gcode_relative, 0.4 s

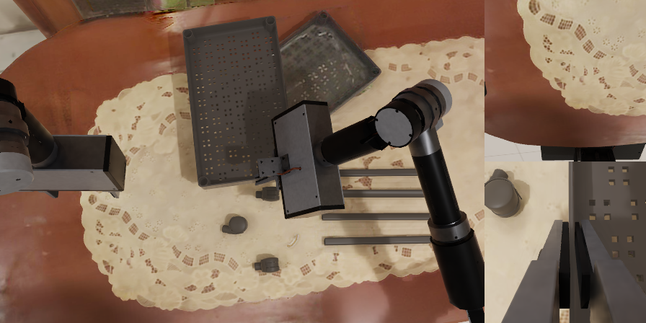R 440 -114 88, -6 48 -88, 99 11 0, 3. L 408 148 175, -13 0 -99, -1 -100 0, 82. Camera 301 -69 872, 21 -2 -98, -1 -100 1

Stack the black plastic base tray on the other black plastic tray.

T1 G91 G1 X42.4 Y-90.5 Z-1.9 A3.7 B1.0 C5.6 S0.0
